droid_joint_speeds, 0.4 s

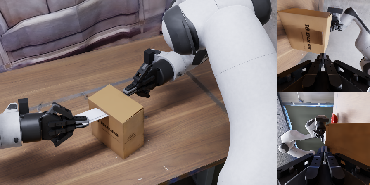R joints 0 50 -25 -95 71 58 -109, 519 -193 164, -29 96 -1, 1 -1 -100, 1. L joints 7 26 -10 -129 -80 100 10, 454 -20 162, -13 -98 -14, 14 -16 98, 3. Camera -221 134 806, 70 -34 -63, -43 -90 0

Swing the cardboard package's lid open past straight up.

[0.30, -0.52, -0.15, -0.34, -0.22, 0.47, 0.12, 1.00, 0.00, 0.01, 0.00, 0.01, 0.00, 0.00, 0.00, 0.99]
